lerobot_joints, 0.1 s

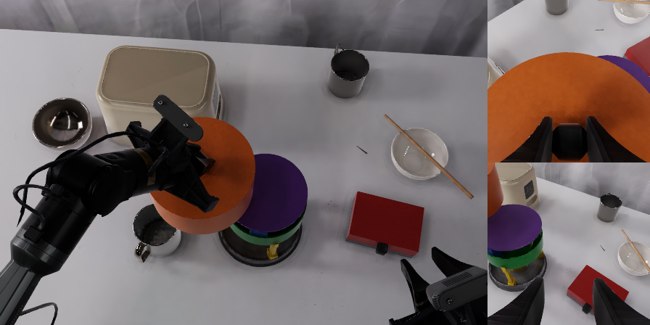R joints 15 36 -53 1 53 -4, 187 -212 335, 79 33 -52, 42 -91 7, 36. L joints -28 79 -79 -14 52 22, 330 93 310, 52 -44 -73, -67 -75 -2, 24. Camera 5 6 981, 43 3 -90, 7 -100 0
{"right_j1.pos": 14.9, "right_j2.pos": 36.0, "right_j3.pos": -52.7, "right_j4.pos": 1.2, "right_j5.pos": 53.3, "right_j6.pos": -4.1, "right_grip.pos": 36, "left_j1.pos": -27.8, "left_j2.pos": 78.7, "left_j3.pos": -78.8, "left_j4.pos": -14.4, "left_j5.pos": 52.3, "left_j6.pos": 21.6, "left_grip.pos": 24}

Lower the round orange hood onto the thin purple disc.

{"right_j1.pos": 14.9, "right_j2.pos": 36.0, "right_j3.pos": -52.7, "right_j4.pos": 1.2, "right_j5.pos": 53.3, "right_j6.pos": -4.1, "right_grip.pos": 37, "left_j1.pos": -32.9, "left_j2.pos": 82.0, "left_j3.pos": -83.9, "left_j4.pos": -10.6, "left_j5.pos": 51.8, "left_j6.pos": 15.6, "left_grip.pos": 0}
